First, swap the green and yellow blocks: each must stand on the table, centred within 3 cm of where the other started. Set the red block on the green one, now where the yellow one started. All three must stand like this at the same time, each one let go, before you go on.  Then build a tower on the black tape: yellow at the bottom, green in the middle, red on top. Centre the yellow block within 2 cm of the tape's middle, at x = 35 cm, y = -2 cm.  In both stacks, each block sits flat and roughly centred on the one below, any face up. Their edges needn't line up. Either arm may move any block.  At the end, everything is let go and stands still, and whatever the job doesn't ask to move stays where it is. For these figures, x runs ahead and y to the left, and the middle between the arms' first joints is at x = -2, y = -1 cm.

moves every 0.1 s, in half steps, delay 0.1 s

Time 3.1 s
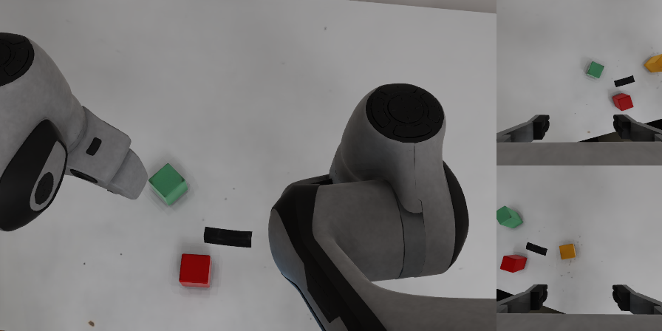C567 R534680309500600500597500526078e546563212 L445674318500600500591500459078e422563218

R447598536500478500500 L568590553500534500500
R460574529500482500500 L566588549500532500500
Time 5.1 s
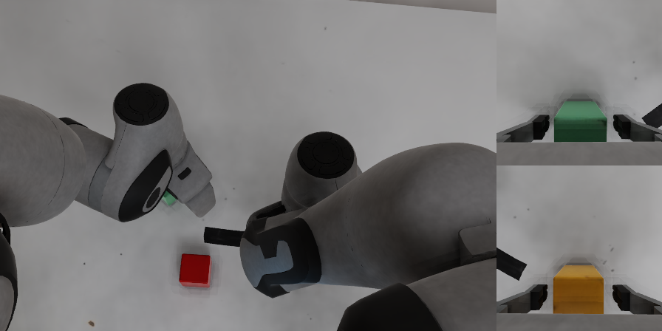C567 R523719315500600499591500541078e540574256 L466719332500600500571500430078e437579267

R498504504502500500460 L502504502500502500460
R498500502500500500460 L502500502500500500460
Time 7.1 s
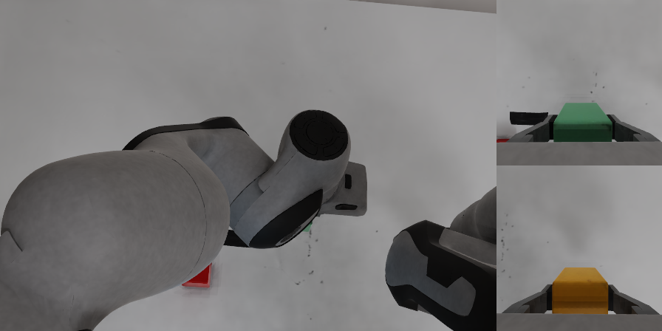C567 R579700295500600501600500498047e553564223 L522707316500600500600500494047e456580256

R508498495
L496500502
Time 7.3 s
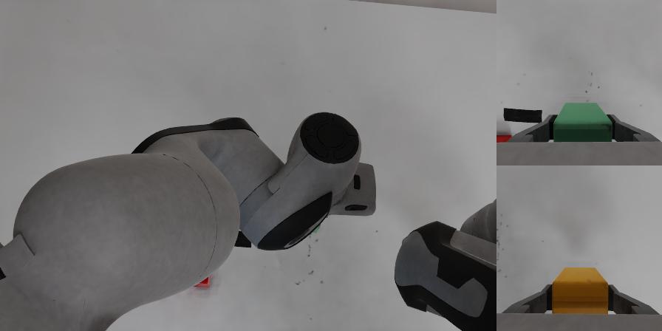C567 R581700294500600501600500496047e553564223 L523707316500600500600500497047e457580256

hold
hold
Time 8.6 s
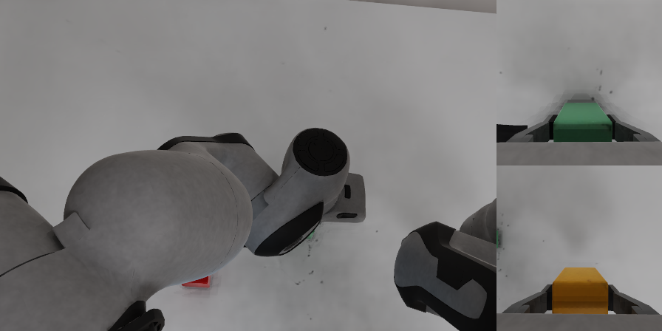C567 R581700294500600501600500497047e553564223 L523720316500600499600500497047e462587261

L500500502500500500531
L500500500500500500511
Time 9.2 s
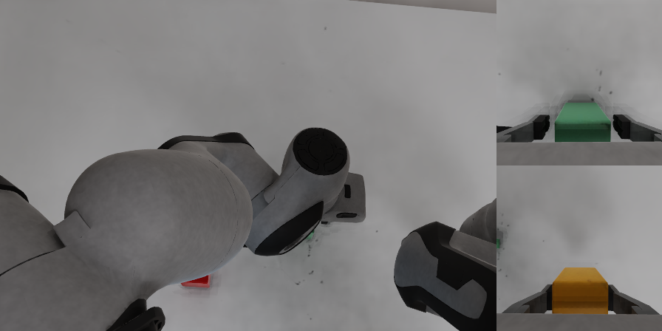C567 R581700294500600501600500497047e553564223 L523720316500600499600500496077e462587261

hold
L500478500
L500456500
R481502508 L483420507
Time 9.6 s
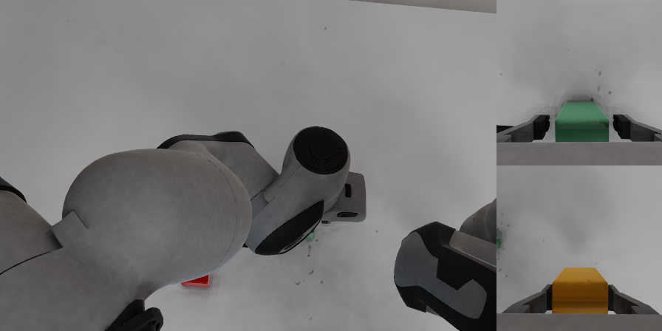C567 R581700294500600501600500497047e553564223 L523717317500600500600500496077e461585260

R459502515 L463406513
R422506526 L422434530
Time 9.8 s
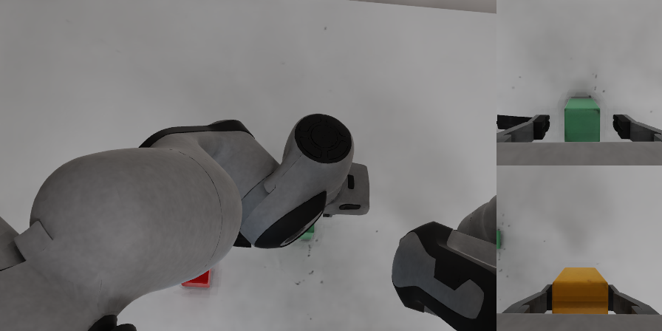C567 R579700295500600500600500497047e553564223 L521709318500600500600500496077e457581257

R404508534 L397468540
R389510539 L383498547
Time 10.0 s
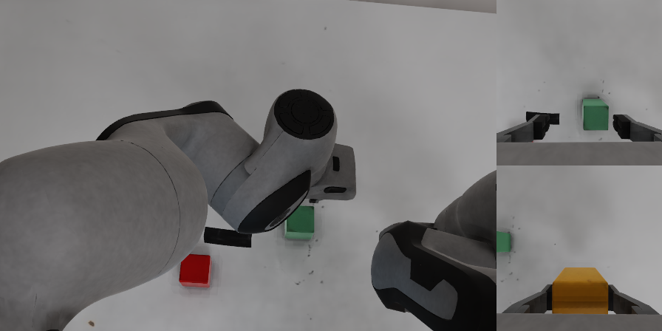C567 R570700298500600500600500497047e551564224 L512702321500600500600500496077e451577255

R387508541 L387498549
R385508543 L391494547
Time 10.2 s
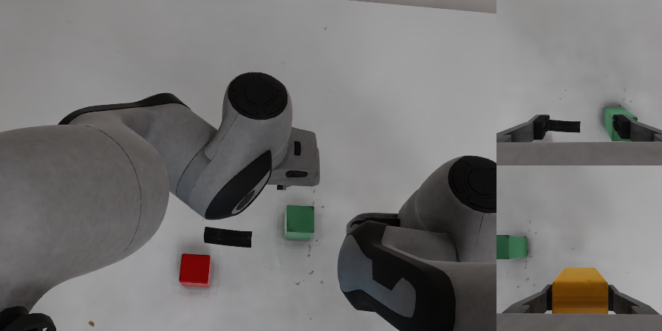C567 R559701301500600500600500497047e549564227 L500702327500600499600500497077e447575255

R385508543 L389498547
R387510543 L389498549
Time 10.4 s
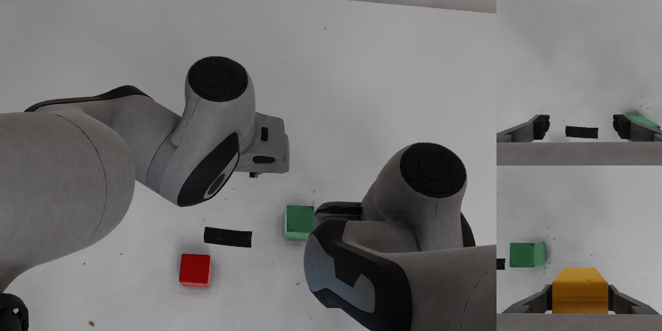C567 R546702306500600501600500497047e547564230 L488702332500600499600500497077e443574256

R387510541 L391498547
R385510541 L389496549
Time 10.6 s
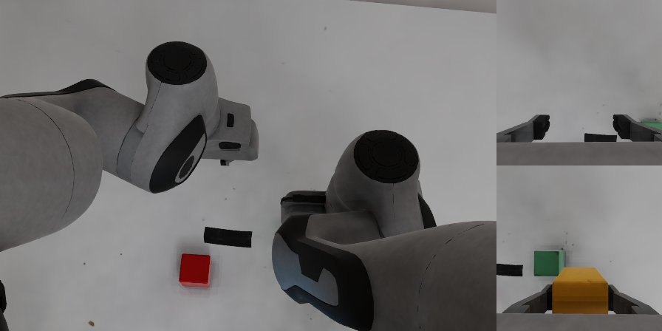C567 R535702310500600501600500497047e544565235 L476702337500600499600500497077e439574257

R385508541 L389496547
R387508543 L389496549
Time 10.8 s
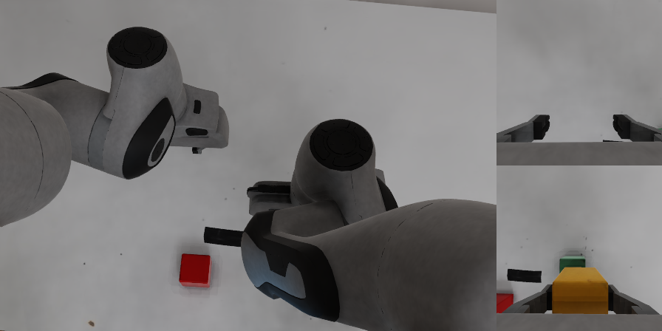C567 R522703314500600501600500497047e542567239 L464701343500600500600500497077e436574259

R387510541 L392498551
R387510541 L392500553
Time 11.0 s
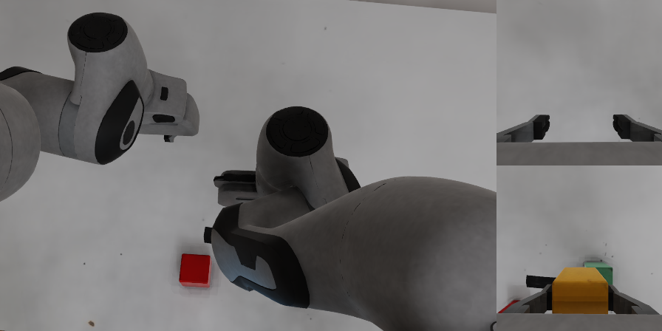C567 R511704318500600501600500497047e539569244 L452701348500600500600500497077e433574260

R385510541 L392500551
R387508543 L395498548
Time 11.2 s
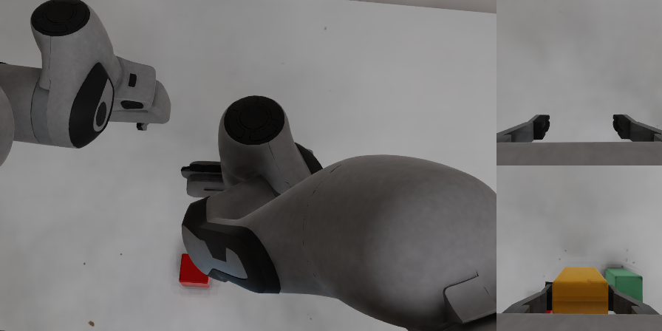C567 R499705321500600501600500497047e535571249 L440701353500600500600500497077e430576263

R385510543 L399500548
R391510541 L425500538
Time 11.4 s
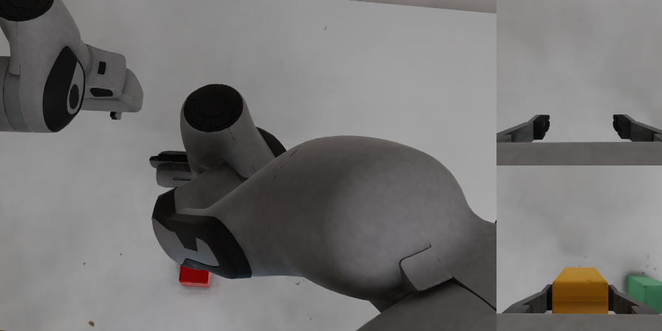C567 R487705326500600501600500497047e532574254 L429700358500600500600500497077e427577265

R397510538 L448500528
R422508530 L481500512
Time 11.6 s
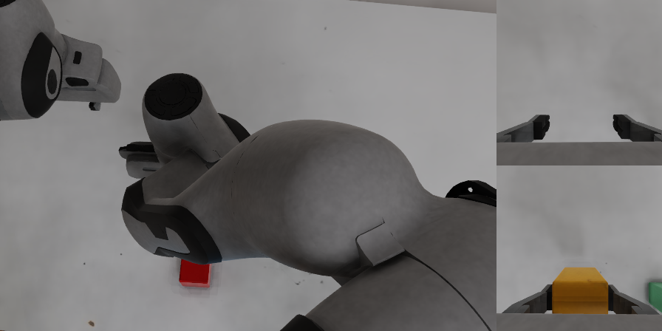C567 R475706329500600501600500497047e527578258 L421701361500600499600500496077e425579268

R442508525 L496500504
R475506512
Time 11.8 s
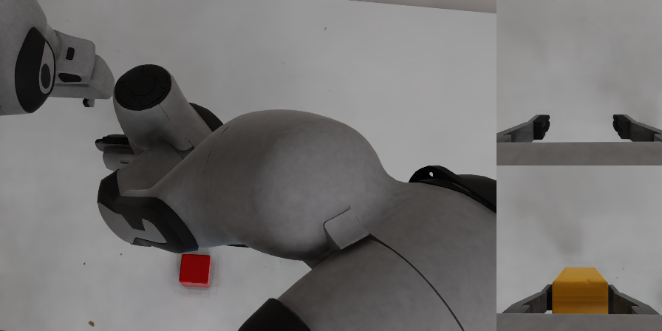C567 R467706332500600501600500497047e524581261 L419700362500600499600500496077e424579268

R492504505
hold
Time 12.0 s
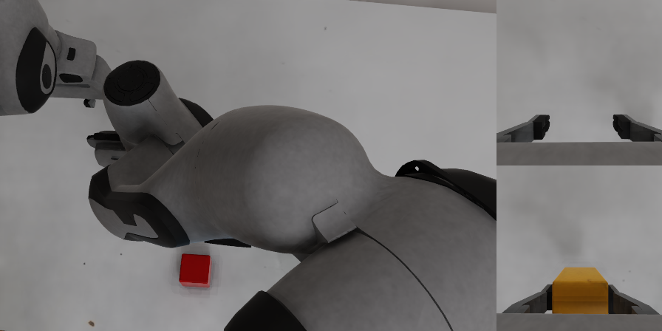C567 R465707333500600500600500496047e523582263 L420701362500600499600500496077e425579268

hold
hold
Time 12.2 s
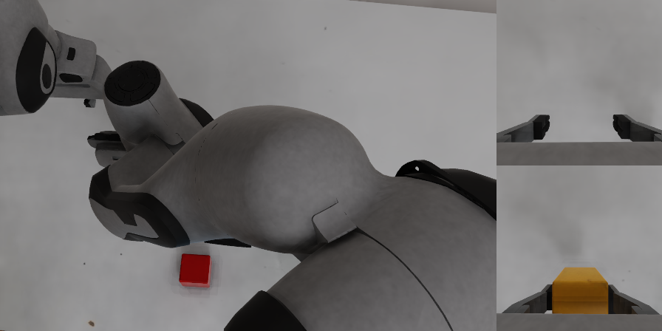C567 R465707333500600500600500496047e523582263 L420701362500600499600500496077e425579268

hold
hold
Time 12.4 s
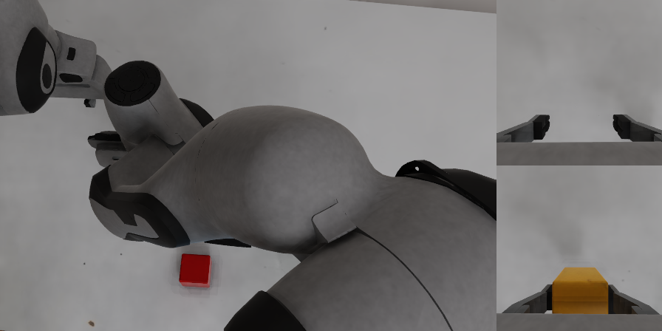C567 R465707333500600500600500496047e523582263 L420700362500600499600500496077e425579268

hold
R500518500
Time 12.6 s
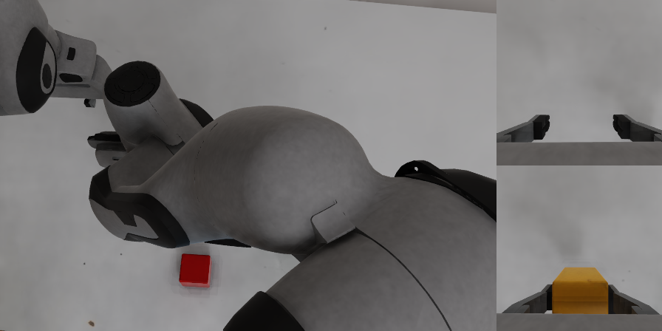C567 R465707333500600500600500497047e523582263 L420700363500600499600500496077e425579268

R500534500
R500552500
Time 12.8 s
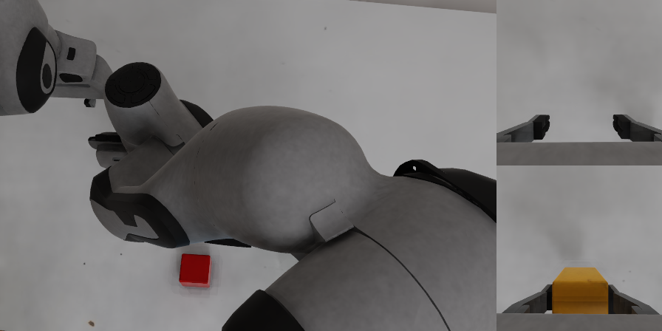C567 R466709333500600500600500497047e522583263 L420700363500600499600500496077e425579268

R500552502
R498538504
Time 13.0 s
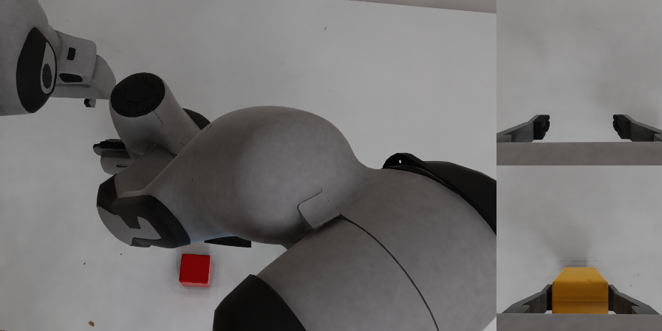C567 R466714333500600500600500497047e521586266 L420701363500600499600500496077e425579269

R498524504
R498510502
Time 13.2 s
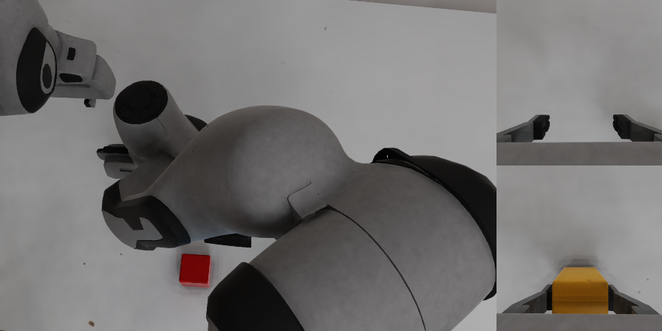C567 R466718333500600500600500497047e520588268 L420701363500600499600500496077e425579269

R498508502
R498504502498500500531
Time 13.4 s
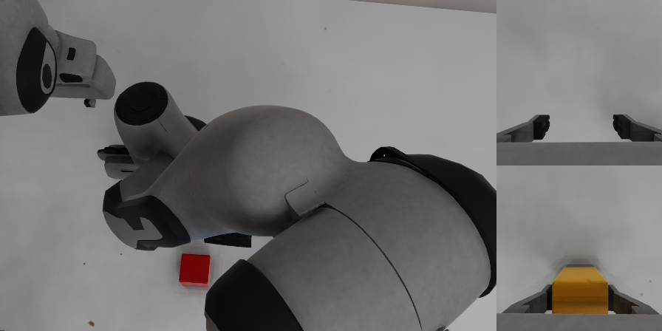C567 R466719333500600500600500497047e520588268 L420701363500600499600500496077e425579269

R498502502498500500531
R500500502498500500531
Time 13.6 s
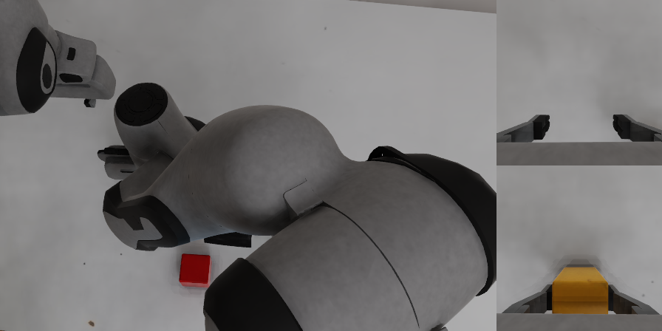C567 R466719333500600500600500497057e520589268 L420701363500600499600500496077e425579269

R500500500500500500510
hold
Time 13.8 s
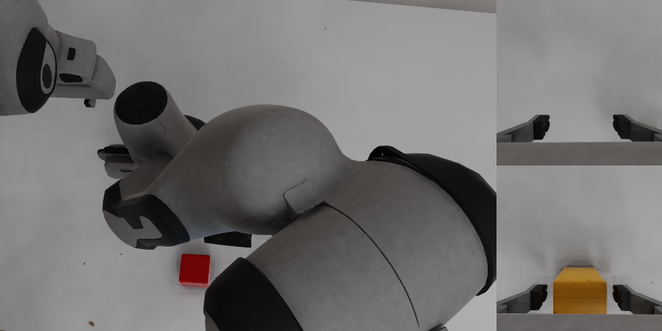C567 R466719333500600500600500497079e520589268 L420701363500600499600500496077e425579269

hold
hold
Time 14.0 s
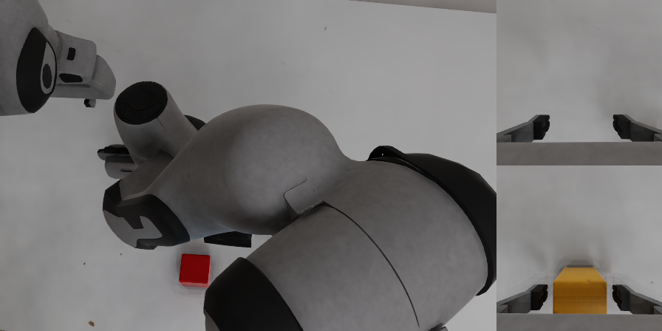C567 R466719333500600500600500497078e520589269 L420701363500600499600500496077e425579269

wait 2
R500480500
R500462500
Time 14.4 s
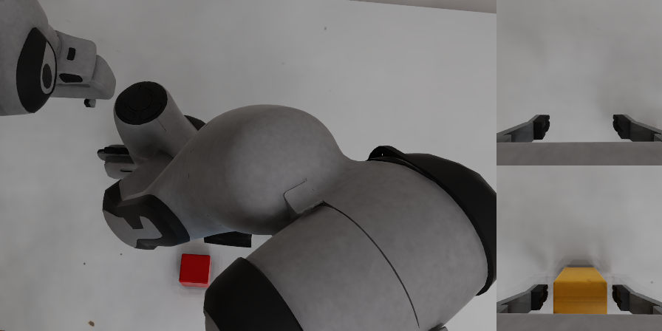C567 R466719333500600500600500497077e520588268 L420701363500600499600500496077e425579269

R503428490
R506412477
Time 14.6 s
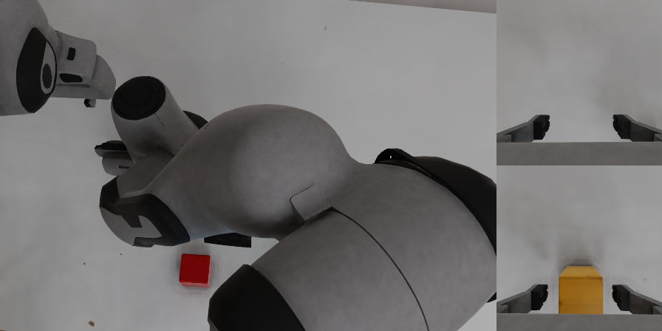C567 R466714333500600501600500497077e521586266 L420701363500600499600500496077e425579269

R521428440
R533454407498502500500
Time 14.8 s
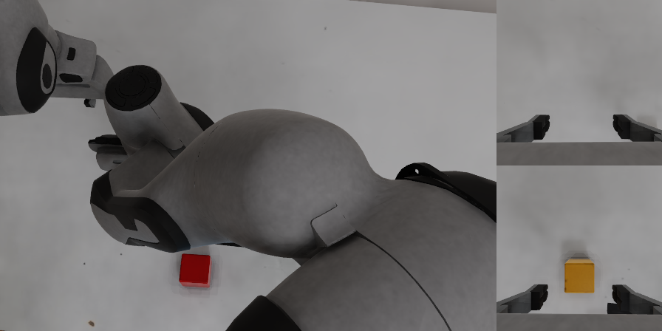C567 R466705330500600500600500497077e524580260 L420701363500600499600500496077e425579269

R541484386
R538490391
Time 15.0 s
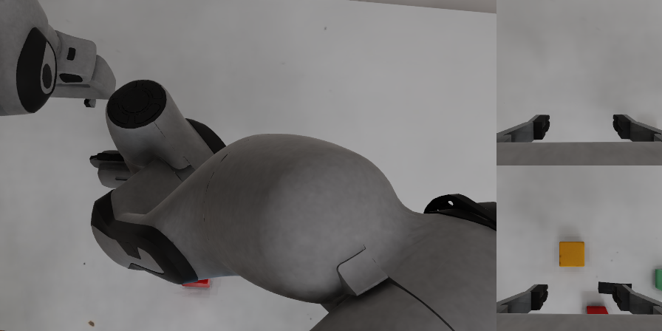C567 R470702320501600499600499496077e527575252 L420701363500600499600500496077e425579269

R534492399500504500500
R533494405
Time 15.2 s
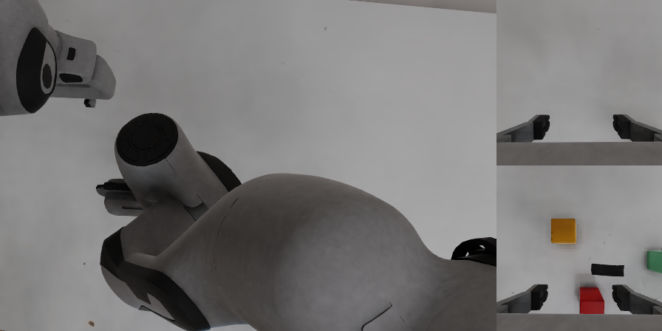C567 R474701309501600499600499496077e529571245 L420701363500600499600500496077e425579269

R524494428
R518496446
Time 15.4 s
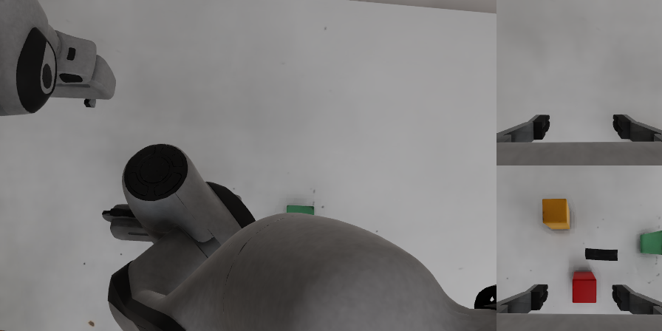C567 R477700300501600499600499495077e531568239 L420701363500600499600500496077e425579269

R506498477
R501498492
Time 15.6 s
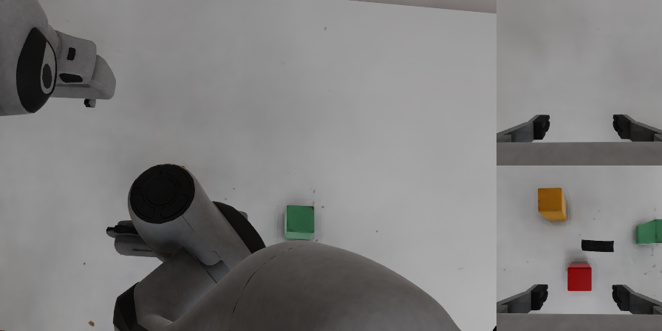C567 R479700295501600499600499495077e532567235 L420701363500600499600500496077e425579269

hold
hold
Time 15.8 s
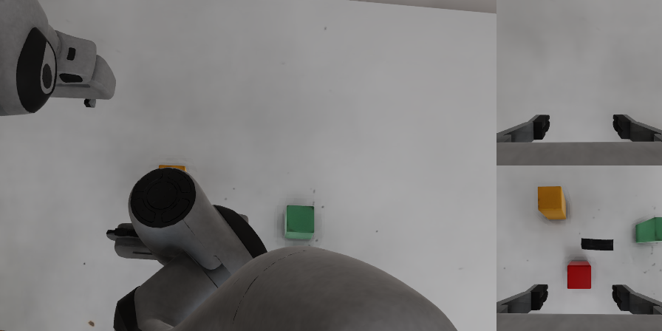C567 R479700295500600500600500495077e532567235 L420701363500600499600500496077e425579269

hold
R500522494
R499546486
R499572488
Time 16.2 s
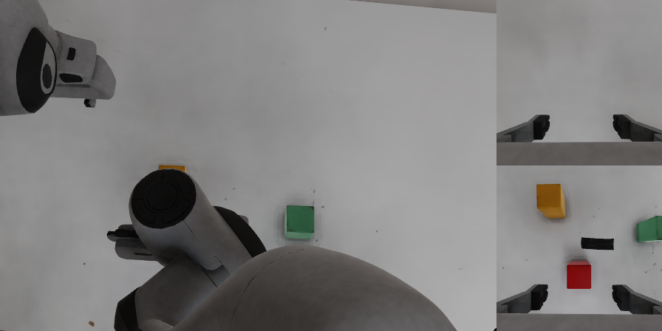C567 R479702294500600499600499495077e531567237 L420701363500600499600500496077e425579269

R500578496
R498560504
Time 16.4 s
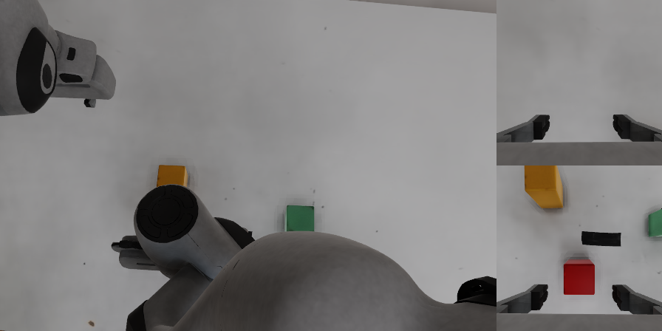C567 R479710292500600499600500495077e529570243 L420701363500600499600500496077e425579269

R496544502
R496526502
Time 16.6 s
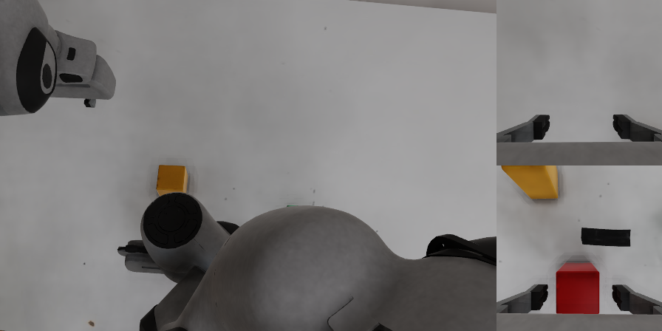C567 R479716293500600499600500495077e526573249 L420701363500600499600500496077e425579269

R500524500
R500514502502500500460
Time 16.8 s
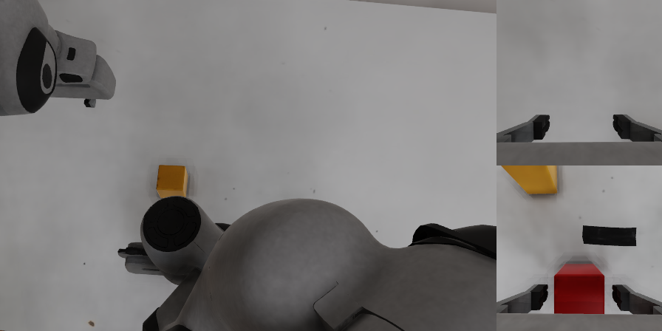C567 R478719292500600499600500495077e524574251 L420701363500600499600500496077e425579269

R498504502502500500460
R498498502502500500460
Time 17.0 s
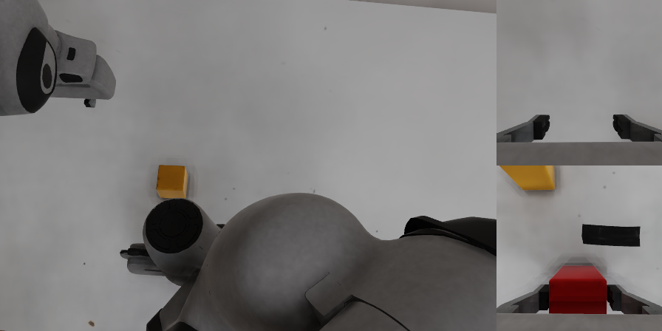C567 R479720293500600499600500495055e524575252 L420701363500600499600500496077e425579269

R500498502500500500460
R500500500500500500460
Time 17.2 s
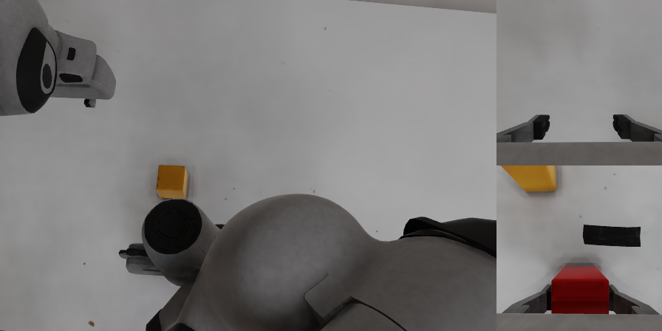C567 R478720293500600500600500495047e524575252 L420701363500600499600500496077e425579269

R500500500500500500460
R500476500
